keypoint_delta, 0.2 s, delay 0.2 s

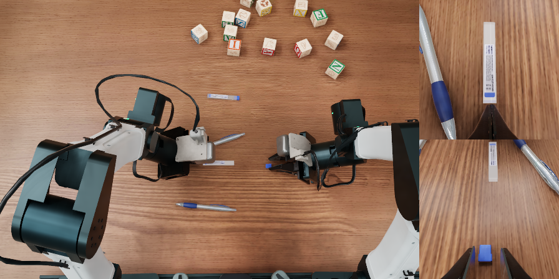R 149 884 237, -84 55 -1, 0 2 100, 22. L -24 884 242, 63 77 -2, 0 -2 -100, 0. Camera 898, 0 95 32, 100 0 0

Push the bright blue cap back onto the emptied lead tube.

R500500500500500513500499488 L500500501500499500500499500
